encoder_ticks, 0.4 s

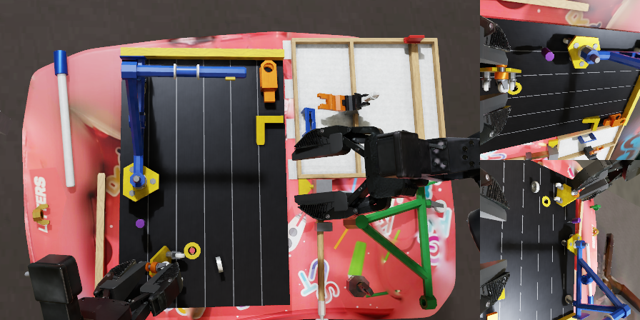R joints -12 -43 27 -95 -4 7 69, 378 -136 131, -3 76 -65, 100 4 0, 51. L joints 34 15 -6 -133 51 55 19, 250 70 80, 48 -43 -77, -5 -88 46, 35. Camera 301 7 858, 14 -8 -99, -1 -100 8
1907,1557,2350,972,2000,2125,2834,51,2431,2219,1981,536,2631,2672,2262,35

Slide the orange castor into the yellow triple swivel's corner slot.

1907,1557,2350,972,2000,2125,2834,50,2428,2240,1962,552,2644,2639,2273,20
